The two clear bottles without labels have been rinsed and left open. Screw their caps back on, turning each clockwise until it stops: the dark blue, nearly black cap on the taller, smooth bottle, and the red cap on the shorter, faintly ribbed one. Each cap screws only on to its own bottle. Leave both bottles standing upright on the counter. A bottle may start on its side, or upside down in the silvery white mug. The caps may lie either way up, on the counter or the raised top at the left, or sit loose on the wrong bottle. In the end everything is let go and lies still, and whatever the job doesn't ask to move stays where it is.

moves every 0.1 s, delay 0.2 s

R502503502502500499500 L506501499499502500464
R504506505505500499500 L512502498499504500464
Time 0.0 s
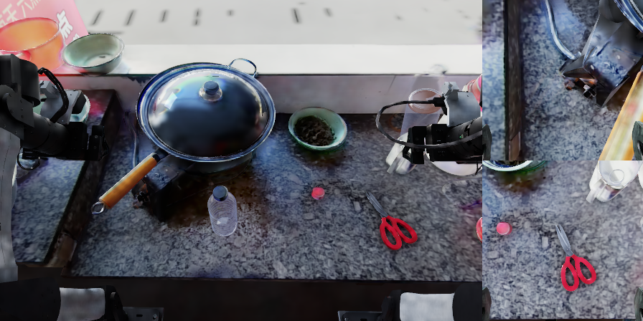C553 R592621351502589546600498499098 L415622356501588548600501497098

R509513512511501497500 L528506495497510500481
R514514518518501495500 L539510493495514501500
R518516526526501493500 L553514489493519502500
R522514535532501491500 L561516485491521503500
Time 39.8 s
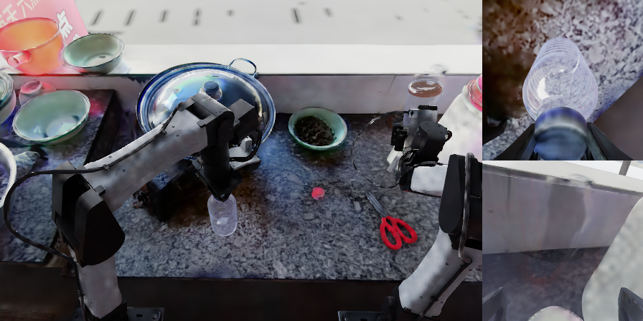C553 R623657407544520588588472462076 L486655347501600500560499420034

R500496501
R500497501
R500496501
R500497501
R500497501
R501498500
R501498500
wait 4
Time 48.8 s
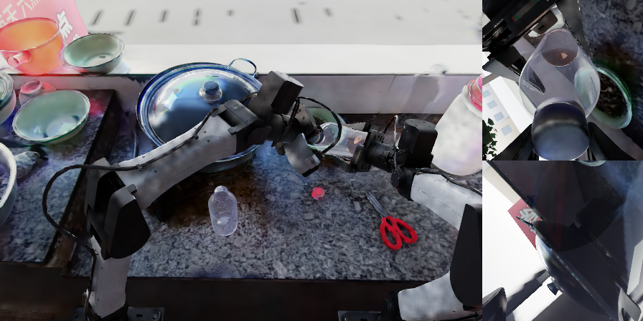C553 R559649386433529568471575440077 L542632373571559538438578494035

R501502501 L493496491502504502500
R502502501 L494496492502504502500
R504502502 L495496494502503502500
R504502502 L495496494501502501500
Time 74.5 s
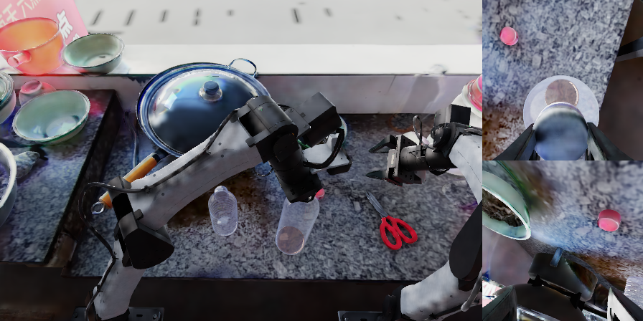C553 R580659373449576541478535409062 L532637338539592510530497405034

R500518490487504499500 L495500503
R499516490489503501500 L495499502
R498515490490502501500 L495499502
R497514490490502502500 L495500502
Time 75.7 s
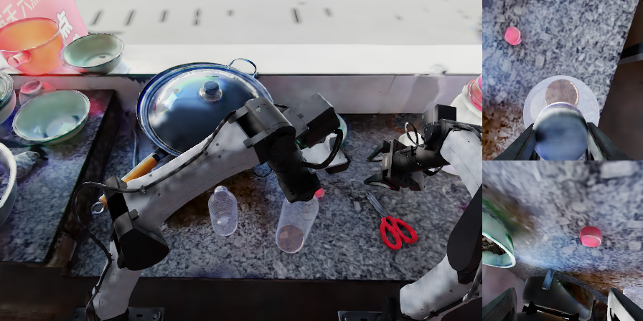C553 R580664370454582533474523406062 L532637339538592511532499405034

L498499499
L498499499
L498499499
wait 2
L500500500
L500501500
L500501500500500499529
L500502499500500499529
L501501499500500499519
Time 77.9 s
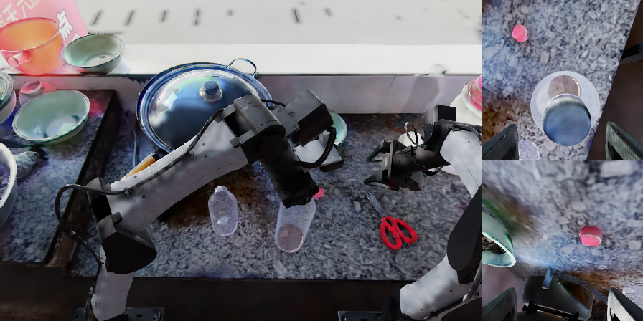C553 R580664370453582533474523406062 L526632336540591515533501405079

L478490506531493485500
L484493513537488479500
L490491522541484473500
L489491521539477466500
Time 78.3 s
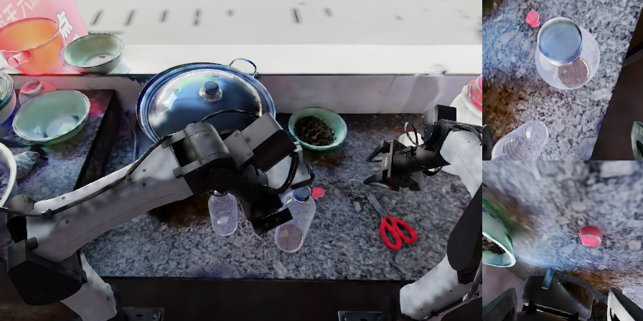C553 R580664370453582533474523406062 L511633331544583534535519408097

L484490516536472459500
L478495508529469453500
L472499504523467450500
R496503501498498497500 L471511505516468454500
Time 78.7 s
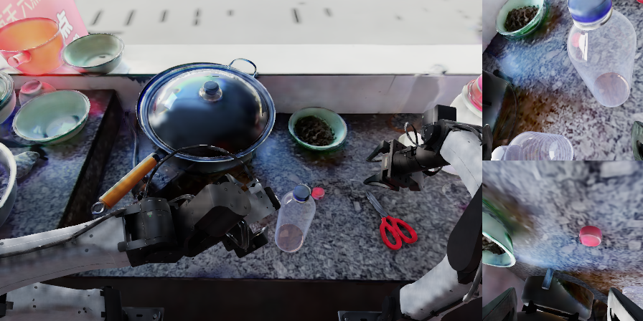C553 R580664370453582533474523406062 L501641329554547570561536429097

R491506501496495495500 L470521507511469459500
R479514503493489487500 L472529510508471466500
R472519505490483481500 L473535510506473471500
R462524508488476472500 L475535509504476474500
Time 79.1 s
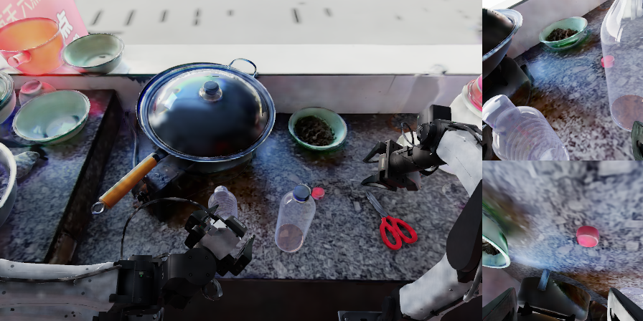C553 R576667370454585527480520404062 L492653328547524585582524448097

R459528508487472465500 L476533507503478475500
R464529506488472464500 L479525505503481476500
R473527502490474465500 L481521504503483478500
R490518500493482471500 L485511503502487480500
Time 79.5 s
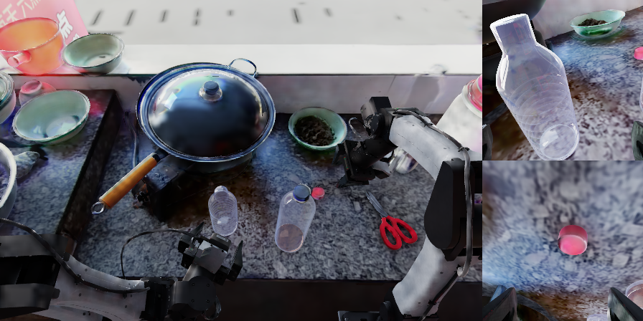C553 R557676373473596506517511402062 L485670329532516593592517466097

R500510500496488476500 L488505503502489483500
R509501500498494483500 L492499502502492486500
R512497500499498489500 L493500501501495492500
R511496500499499492500 L494500501501497496500
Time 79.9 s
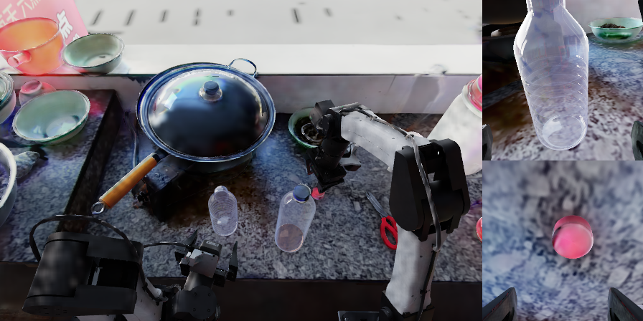C553 R550682374493600499535501406062 L482674330525510596597503475097

R508496499499500494500 L494501501501497499500
R507496500499500495500 L495503501
R506496500499500495500 L495504500501498502500
R505497500500500496500 L496505500500498503500
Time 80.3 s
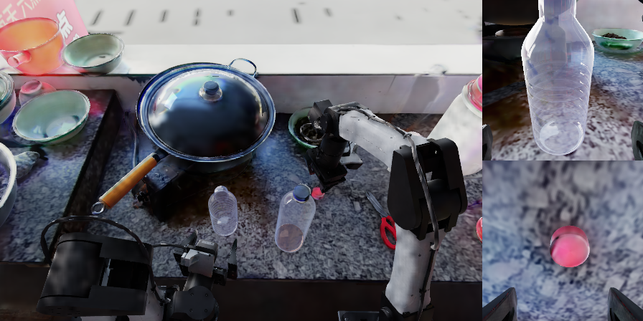C553 R552681374497600499536500407062 L482673330523508597597498477097

R504499499 L497503500
R502500498 L498503500
hold
hold
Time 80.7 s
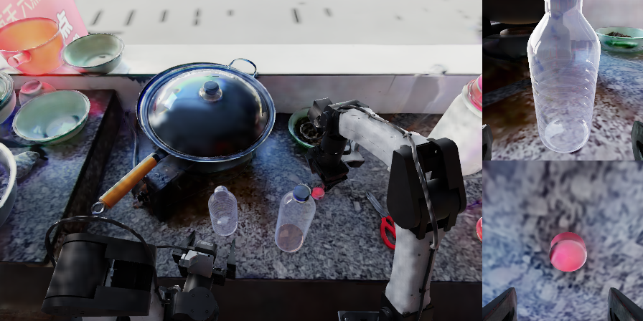C553 R553681374500600499536499407062 L481674330522509597598500478097

hold
hold
hold
hold
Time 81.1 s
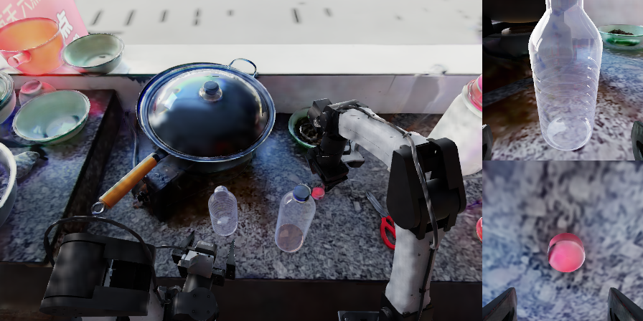C553 R553681374501600498536498407062 L480674330521509597598501478097

hold
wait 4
R500502500500500501494 L502500504500499499500
R500503500500500501494 L504500509500497499500
R500507500 L509502519500493500500
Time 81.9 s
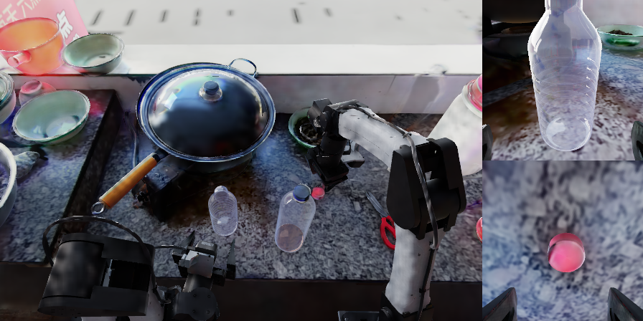C553 R553681373501600498536498407058 L481674330521509597598500479097

R500510500 L512505528500490501500
R500513501 L512508534500488503500
R499514502 L510509536500488504500
R499515503 L507510534499489504500
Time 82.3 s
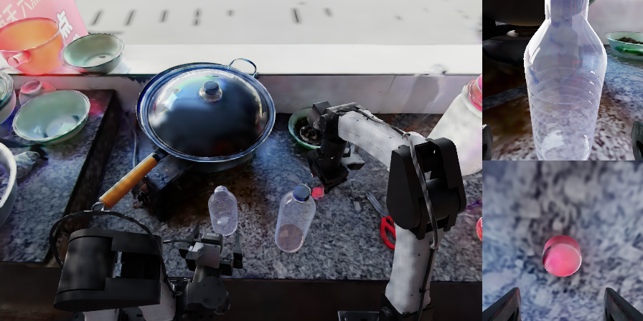C553 R554684372501600497536497407057 L484673339508508599600496492097

R499516503 L504510531499490505500
R500516502 L502511523498493506500
R499516503 L500512517498496506500
R499516503 L499511509498498506500
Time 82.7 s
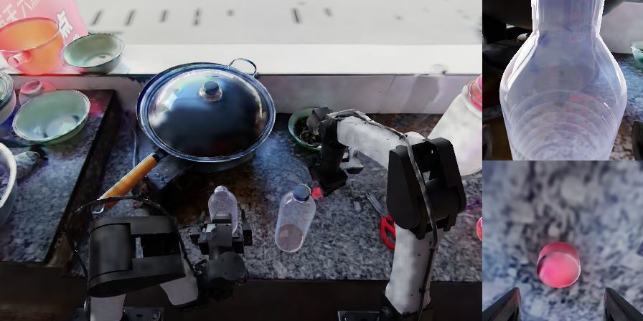C553 R554687372501600498536498407057 L486673348497507600600495504097

R499516503 L499511505498500506500
R499516503 L500509502498501505500
R499515503 L500509502498501505500
R499515503 L500508502499501504500
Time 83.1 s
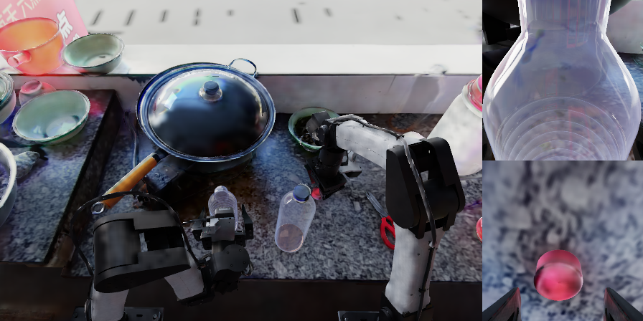C553 R554691372500600499536498407057 L486674350495508600600497506097

R500515502 L500508502499501503500
R500513502 L500506502
R500510502 L501503501
R500508502
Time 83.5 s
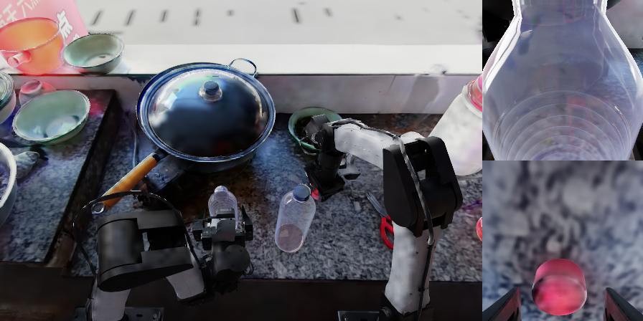C553 R554694372500600499536499407057 L485676350495509599600500505097

R500506501
R500506500499500500492 L500500500500500500492
R500506500499500500492 L500499500500500500492
R500506500499500500484 L500499500500500500484
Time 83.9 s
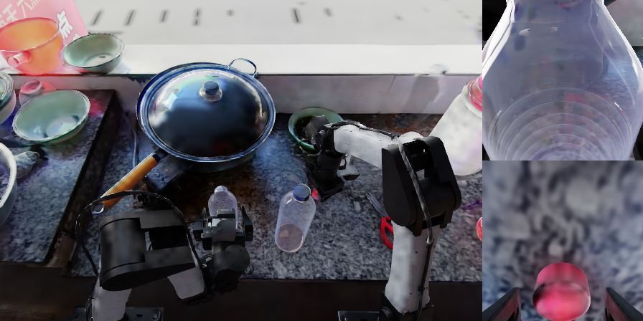C553 R554694373500600499536499407051 L486676350495509599600501505092

R500505500499500500484 L500499500500500500484
R500503500499500500484 L500499500500500500484
R500501500500500501484 L500499500500500500484
R500500500500500501484 L500499500500500500484
